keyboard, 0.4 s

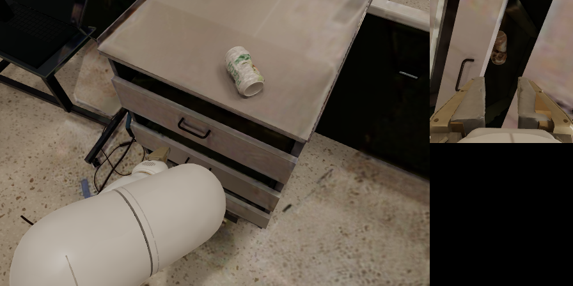R -139 810 418, 24 55 80, -6 -81 58, 40. Camera 1330, 0 86 50, 100 0 0

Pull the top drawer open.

> d8 r22 s5 i2 e1 j2
